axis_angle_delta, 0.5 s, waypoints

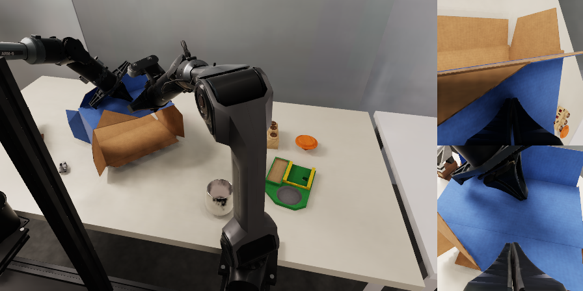R 337 37 188, 37 65 -67, 87 -50 0, 0. L 406 127 158, 45 -37 -81, 61 -54 58, 0. Camera -316 -294 630, 75 15 -64, 20 -98 1

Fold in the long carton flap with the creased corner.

right position: -0.7 -0.4 -5.6; rotation: -0.23 0.70 0.68 0.2
left position: -0.5 0.2 -1.1; rotation: 0.31 0.95 0.00 2.1
